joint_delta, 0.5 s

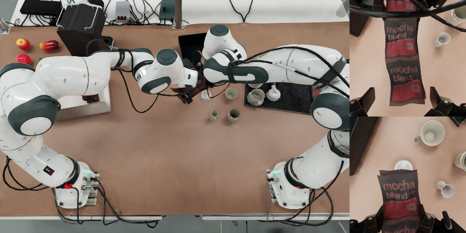R joints 37 10 6 -117 2 129 95, 422 -119 198, -2 4 -100, -80 -60 -1, 57. L joints -33 12 -26 -117 10 141 -9, 345 -10 218, 13 -18 -97, -83 -56 0, 88. Camera -191 18 1187, 40 1 -92, 0 -100 -1

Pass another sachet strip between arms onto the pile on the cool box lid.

R514499499510465477548460 L482542508539525490465500
